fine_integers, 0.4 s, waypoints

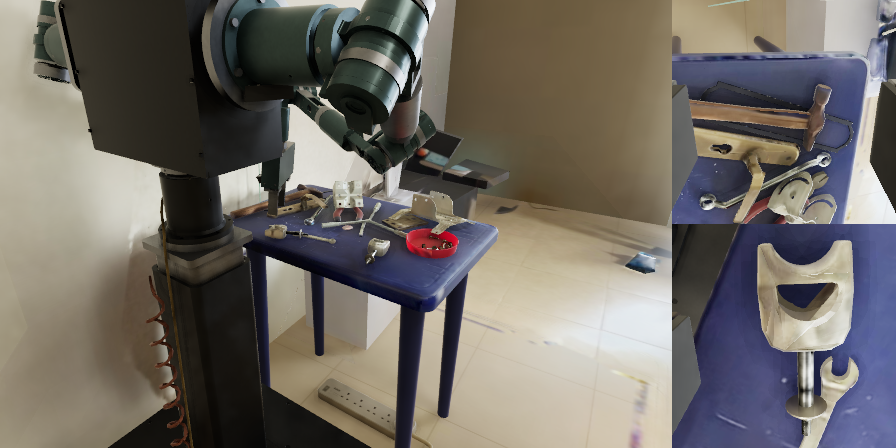R 318 98 93, -5 10 -99, 89 46 0, 61. L 461 405 360, 29 2 -96, 96 4 29, 49. Camera -451 -650 488, 75 54 -39, 58 -81 0
31842,9792,9332,-15845,-26027,-887,6059,46110,40468,36031,20212,21157,3276,4889

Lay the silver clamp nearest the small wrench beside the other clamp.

31566,10063,9056,-15526,-26315,-805,6089,46112,40468,36030,20217,21157,3266,4859
